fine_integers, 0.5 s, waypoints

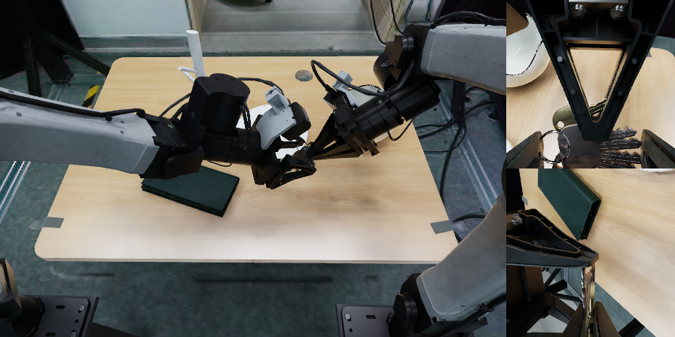R 260 -168 136, -15 76 -63, 11 -62 -78, 6. L 257 -146 131, 18 -89 -43, -97 -22 4, 63. Camera -60 -77 556, 56 3 -83, 3 -100 -2
25999,-16786,13590,-22445,-2000,1123,626,25682,-14568,13057,17306,-13415,10563,6298

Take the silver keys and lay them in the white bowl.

26078,-16781,13615,-22423,-1999,1121,0,25685,-14580,13068,17313,-13414,10581,9806
